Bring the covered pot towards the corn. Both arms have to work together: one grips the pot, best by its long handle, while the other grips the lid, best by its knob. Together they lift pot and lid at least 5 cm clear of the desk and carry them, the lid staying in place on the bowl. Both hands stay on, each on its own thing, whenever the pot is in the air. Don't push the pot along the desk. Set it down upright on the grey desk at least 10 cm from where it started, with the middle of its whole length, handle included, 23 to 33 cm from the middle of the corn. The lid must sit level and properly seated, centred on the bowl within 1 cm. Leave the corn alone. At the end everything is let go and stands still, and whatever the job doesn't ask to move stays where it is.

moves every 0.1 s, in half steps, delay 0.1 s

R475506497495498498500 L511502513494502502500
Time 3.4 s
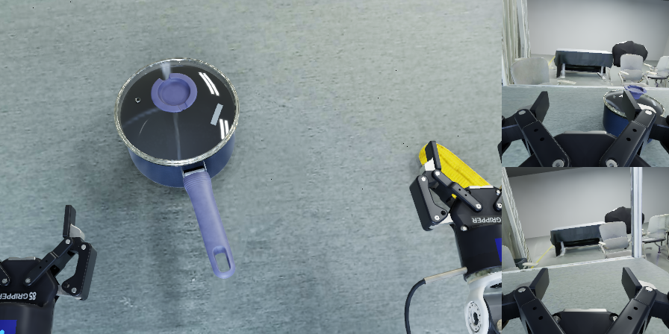C563 R565694358490495599599513510088e568692236 L439693335499491600400507500089e453694216

R448512494490496495500 L523504526490506502500
R415516490483492494491 L540498543486508503500e474496533
R396520486477492491491e485502495 L550498552482510505500e468494544
R380518483477490491488e487500501 L554496559479514508500
R375520481475488490492 L556494562479514508500
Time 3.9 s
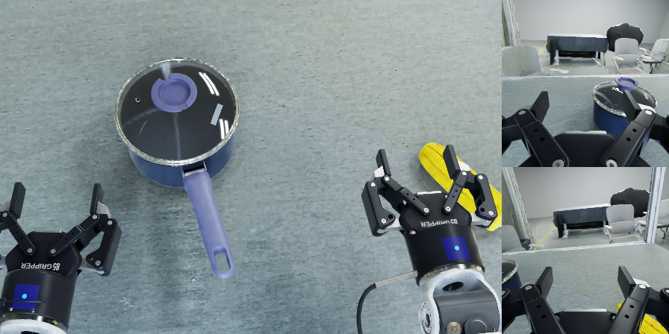C563 R547698356486512598599508513079e563692236 L448695344506505600400505506089e450693224

R373516482476488492489 L556490564479512508500
R371512483477488491493e469496527 L558492563479512506500e483476575
R374512484476490492491e474492538 L558492563481512505500e480470578
R375516486477488490494 L554494563479514508500
R374518488477488490500 L555496565479512506500
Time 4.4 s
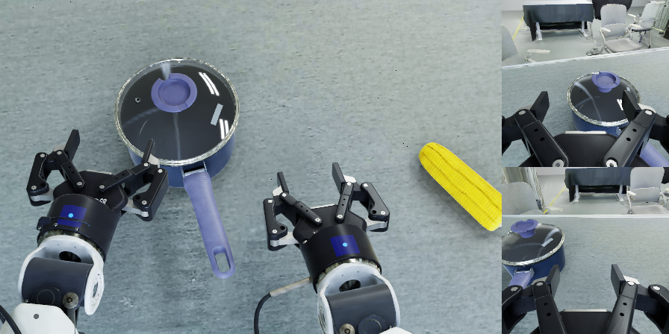C563 R515705350479537591598503521064e555691241 L462696360516527595401501516089e448687242

R374522488475490490500 L557498566479512506500
R391522494478492493500e458474559 L549504556481512505500e499450577
R406524499483492494500e475472565 L538506550485510506500e494448569
R446524510488492492500 L516512537489506506500
R466520511492494497500 L509510524493504503500
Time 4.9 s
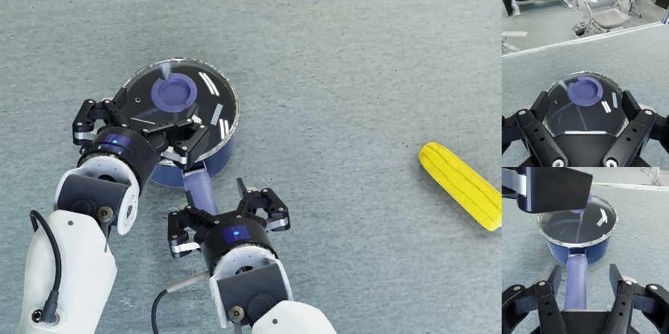C563 R489713348477556579596500528062e543686253 L474698373523544587403500526089e449677260

R484512508 L506506511
R493500503e503496514 L504498505
hold
hold
hold
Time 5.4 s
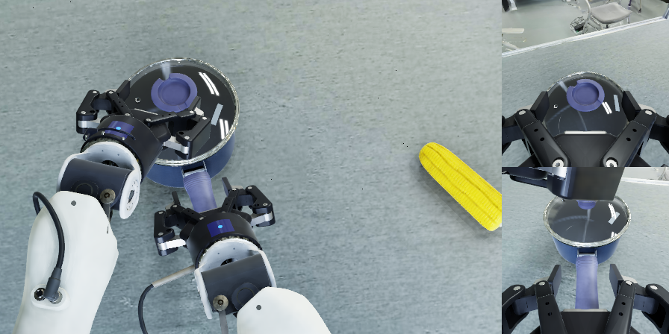C563 R485715349476558577595500530062e542684257 L474699375524546585404500527089e450673264

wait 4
R499516509 L503516507
R497534516 L505530518
R494544519 L504538522
R491542521e496480534 L505536526
R493534520e496480534 L507528523
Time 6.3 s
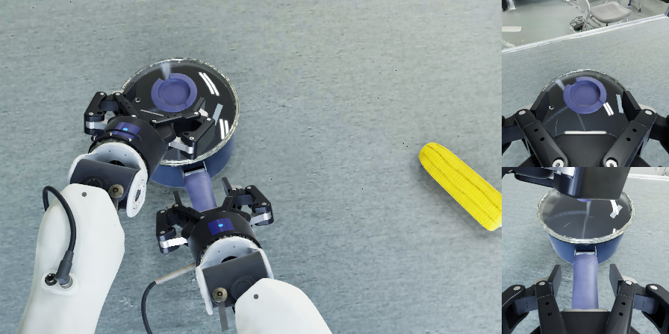C563 R484722352475558577596501530062e541682260 L475706379524546585404500527089e452670268

R499526520 L506518521
R499518513 L504510516
R494510507 L504506509
R494504502500500500460 L502502506501500502467
R497500499500500500460 L501500502500500500467
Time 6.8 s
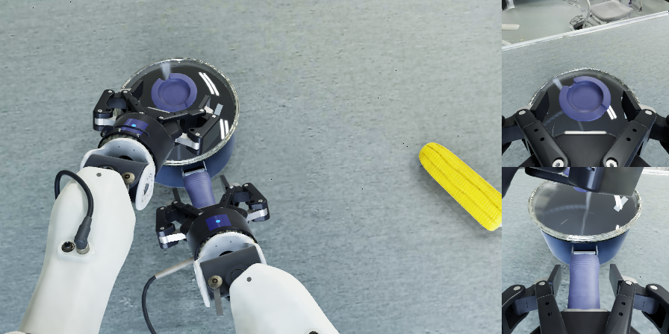C563 R484727356476558578596500529056e539679265 L476710383524546585404500527084e457661274

R497500499500498500460 L500498500500500500478
R497500499500500500463 L500500500500500500495
R497500499500500500463 L497500499500500500495
R497500499500500500463 L497500499500500500495
L498500501500500500505
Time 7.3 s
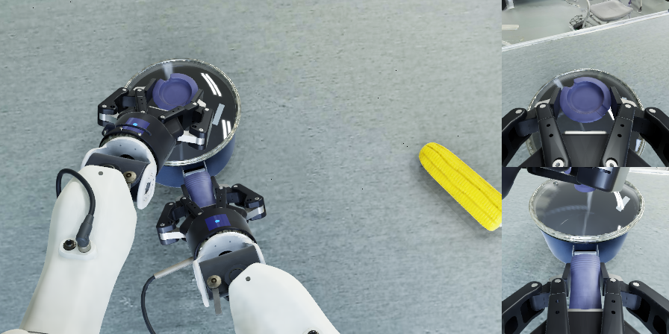C563 R484727356476558578596500529037e539678265 L477710383524546585404500527062e457661275

hold
hold
hold
hold
R497492499 L498492501
R498482501 L498484501
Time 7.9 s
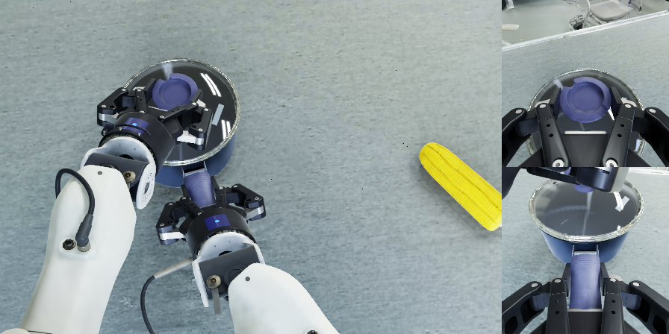C563 R484727356476559577596500529037e540678265 L477710383524547585404500528062e457661274

R498460501 L496464501
R504440505 L494448502
R503432503e539496524 L497438499
R507432502e543492529 L500436496
R515438501506500498490 L510448492
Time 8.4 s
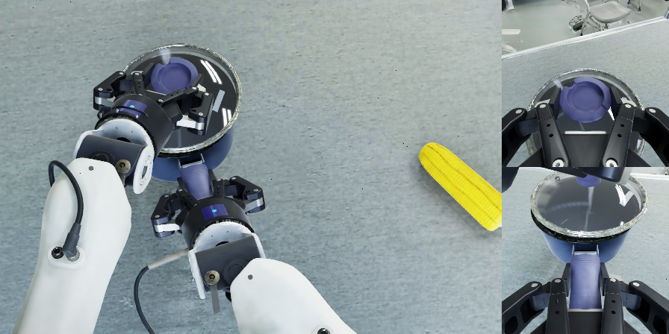C563 R484717354476560576596501529037e544679267 L477699382524547585404500528062e454665271

R517448494 L515458488504502499500e477510491
R513472495 L509480490e479504495
R506488500 L497494497
R503494503 L496500500
R501492504 L496498501
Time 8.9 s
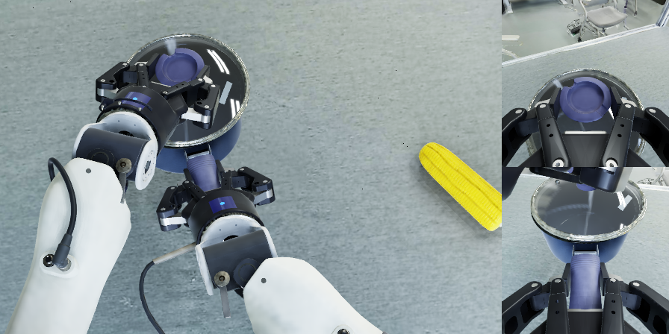C563 R486710353477560577596500529037e549679269 L480693381526546585404500529062e451667270

R501492504 L496498501
R501492504 L496498501
R501492504 L498496501
R501492504 L498496501
R501494502
R499496503
R499496503
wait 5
R518496485501502502490 L520500484
R537496469500504500490 L541498467500504500500
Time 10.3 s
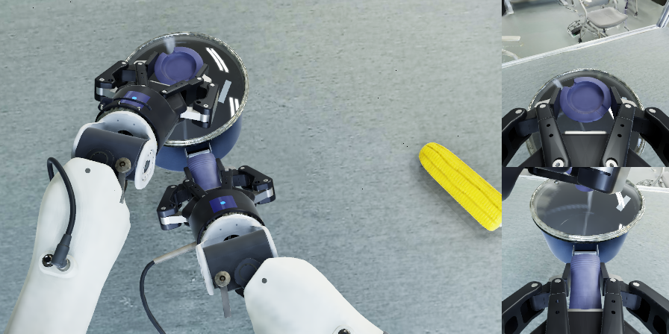C563 R487709353477559578596500529037e551679268 L480692380525546585404500528062e451668269

R555504453499506498490 L564504454497508499500
R561504447500506500490 L570506448497508499500
R561514447500506500490 L572516447500508500500e501524474
R557524448500506500490 L568526448500508500500e498520477
R539548462 L546550463498506501500
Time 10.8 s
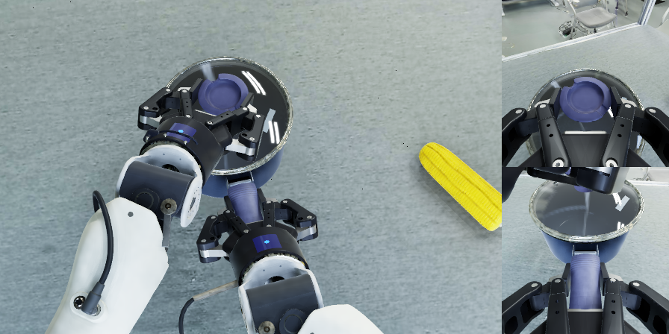C563 R501709342481558579597500523037e562685260 L495692369530545584406500533062e453674263

R525564476500502500490 L528568477
R515568484e489520455 L516572485
R507562491e482516464 L511564489
R502546493 L506546493e493496505
R500534496 L505532496e488494509
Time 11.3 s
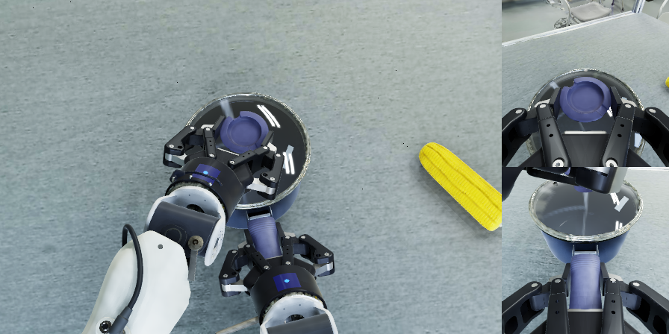C563 R505723337482558580598500522037e564689251 L500706365531545584406501534062e455677260

R499520498 L498518501
R499516498 L498516501
R501512497 L500510500
R500506496 L502504499
R500506496 L504504499
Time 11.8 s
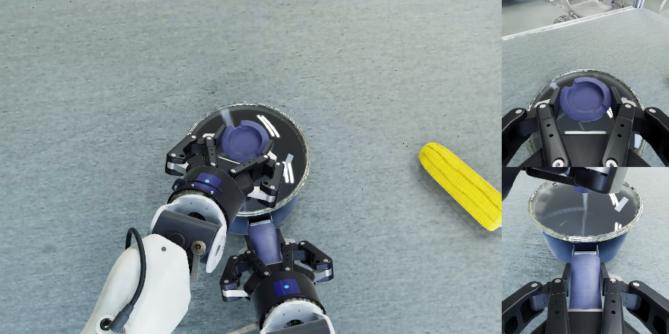C563 R505727338482558580598500522037e563689250 L500710365531546584406500534062e454676261

R500506496 L504504499
R500506496 L504504499
R500506496 L504504499
R500506496 L504504499
R499504496
R499504496
R499504496
R499504496
R499504496
R499504496
R499504496497500499525 L499502498500502500528
R499504496497500499525 L499502498500502500528
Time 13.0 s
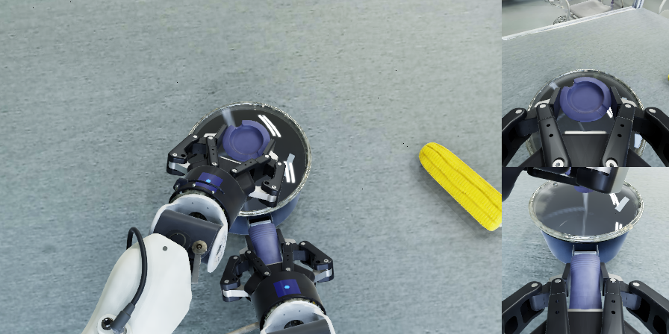C563 R505727337482558580598500521038e563689250 L501710365531546583406500535066e454676261

R500502500500500500521 L497500499500500500519
R503500503500502500505
R504502500
R505502502 L496500501
R505502502 L496500501
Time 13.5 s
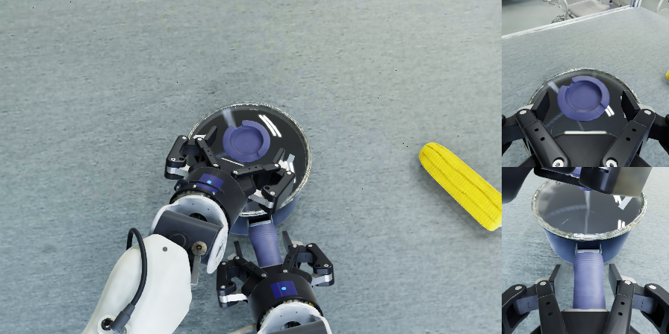C563 R505727337482558579598501521060e563689249 L501711364532546583407500536088e453677260

R508480493 L492480490
R509460484 L488460481
R513438467 L482442464
R516428451 L476434449
R517434449 L475440445
R516442451e512510459 L475450445e446506476
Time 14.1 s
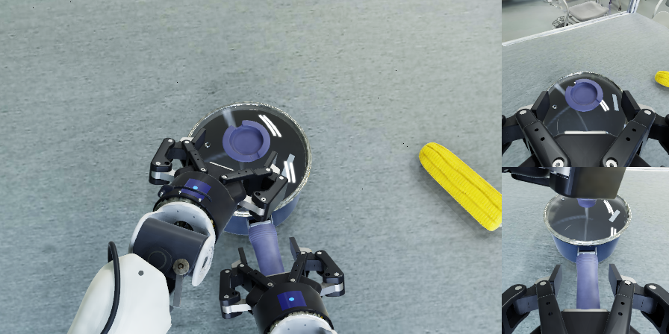C563 R507714328483559579598500521060e568689248 L498698356532546583407501536088e446680255

R514460463e497512454 L480466458e458500484
R508478469 L486478473
R505490485 L492490486
R503498497 L496496495
R504502500
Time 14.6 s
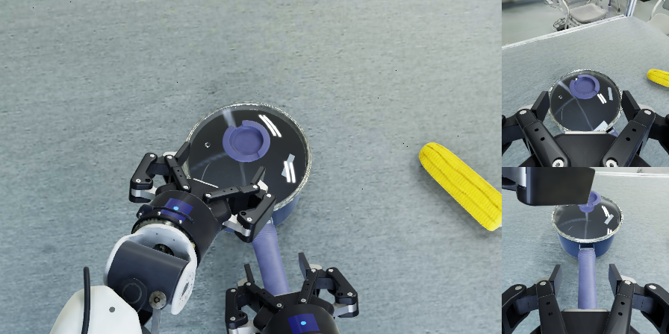C563 R508706321483559579598500521060e569691242 L494691348532546583407500536088e438680251

R504500500
R504500500
R504500500
R505502502
R505502502
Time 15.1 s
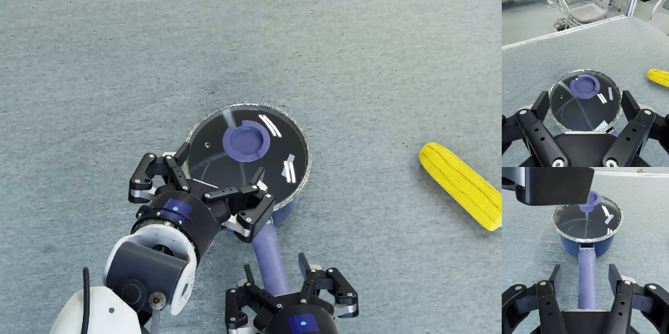C563 R508706321483559579598501521060e569691242 L494691348532546583407500536088e438681251

hold
hold
hold
hold
hold
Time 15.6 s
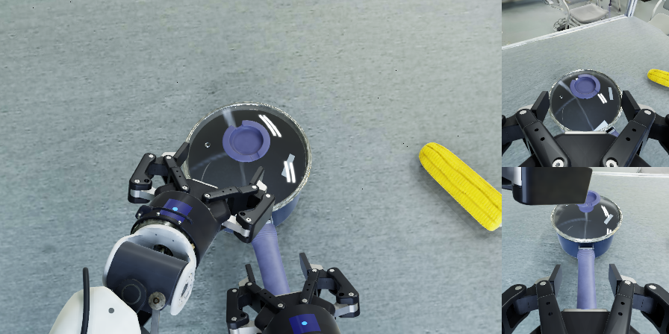C563 R509706321483558579598500521060e570691242 L494691348532546583407500536088e438681251

hold
hold
hold
hold
hold
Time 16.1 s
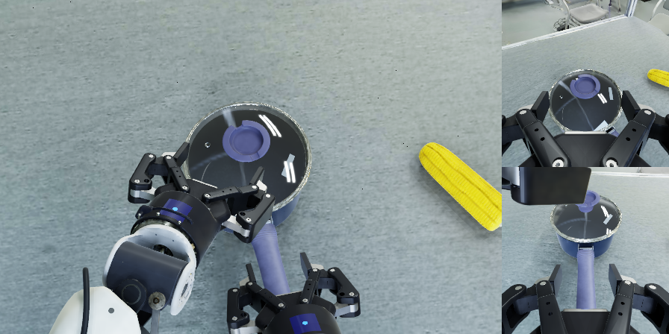C563 R509706321483559579598500521060e570691242 L494691348532546583407500536088e438681251

done
